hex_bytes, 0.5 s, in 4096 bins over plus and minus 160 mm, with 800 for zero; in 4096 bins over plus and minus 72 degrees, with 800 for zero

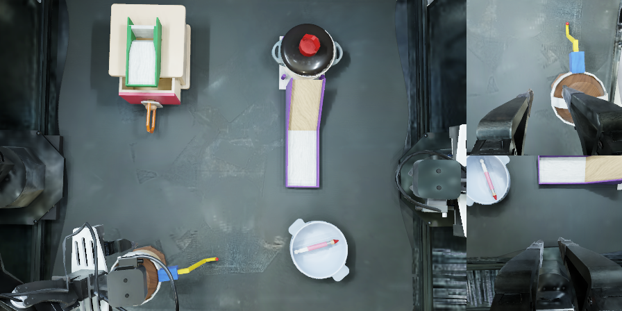R 297 602 -2, -34 94 0, 1 0 100, 15. L -169 663 -136, 44 89 9, 12 4 -99, 33. Camera 854, 1 100 6, 100 -1 0

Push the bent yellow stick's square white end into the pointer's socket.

800800800800800800BE35CC2684CB7BC766881754
